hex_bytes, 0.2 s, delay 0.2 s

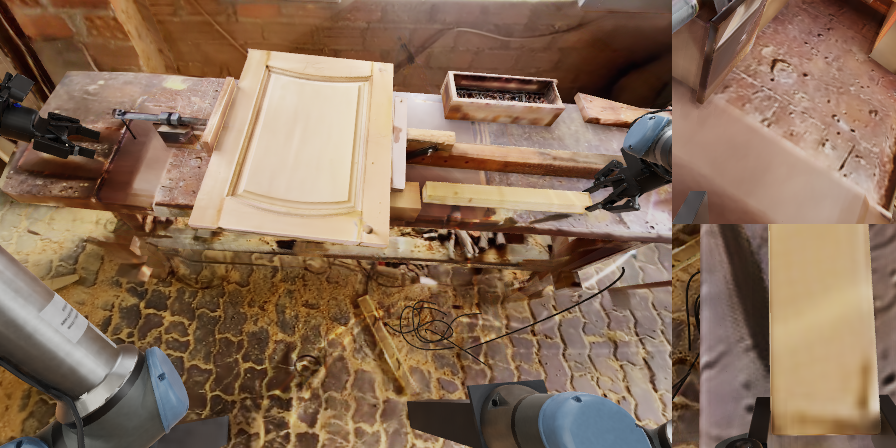R 683 720 456, -38 93 2, 6 1 100, 43. L -535 650 534, 80 59 9, 35 -34 -87, 88. Camera 761, 4 89 46, 100 -4 0

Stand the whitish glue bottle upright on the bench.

8398388057E47FE859F9F8318358787FF8038ED000
